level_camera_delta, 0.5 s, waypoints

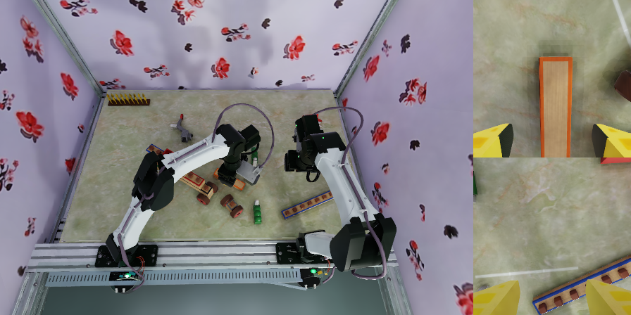R 227 752 383, 2 97 24, 100 -2 -3, 48. L 10 841 389, 7 100 -4, -47 0 -89, 58. Camera 912, 2 88 48, 100 -2 0

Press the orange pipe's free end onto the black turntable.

R500500500500499501499 L502530496500500500499
